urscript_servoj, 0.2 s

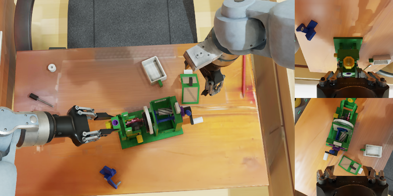R joints 29 50 -89 94 17 -18 -46, 445 -135 156, 2 17 -99, 88 46 9, 72. L joints 64 -73 -29 -94 -160 -5 -77, 360 67 107, 16 -78 -61, 98 20 0, 30. Camera 102 -2 1099, 31 -2 -95, -5 -100 0
servoj([0.5125, 0.8645, -1.5607, 1.6380, 0.2881, -0.3129, -0.8071]) # right
rq_move(78) # right
servoj([1.1116, -1.2804, -0.5029, -1.6333, -2.7946, -0.0931, -1.3473]) # left
rq_move(181) # left

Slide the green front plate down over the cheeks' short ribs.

servoj([1.1122, -1.2842, -0.4993, -1.6378, -2.7915, -0.0964, -1.3446]) # left
rq_move(207) # left
